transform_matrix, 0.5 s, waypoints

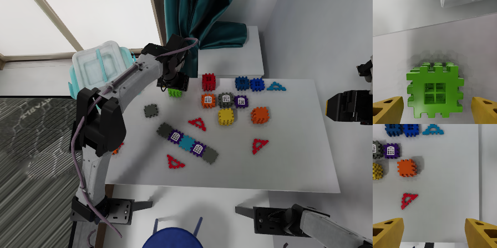R 272 -352 299, 43 2 -90, 1 -100 -2, 55. L 477 92 58, 26 -4 -96, -16 -99 0, 60. Camera 54 -5 719, 36 6 -93, 6 -100 -4
right matrix: 0.902 0.007 0.431 0.272 -0.004 -1.000 0.024 -0.352 0.431 -0.023 -0.902 0.299; gripper: 0.055
left matrix: 0.952 -0.157 0.262 0.477 -0.151 -0.988 -0.042 0.092 0.265 0.001 -0.964 0.058; gripper: 0.060

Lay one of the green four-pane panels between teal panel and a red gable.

right gripper: 0.056
left matrix: 0.952 -0.157 0.262 0.481 -0.152 -0.988 -0.039 0.094 0.265 -0.003 -0.964 0.048
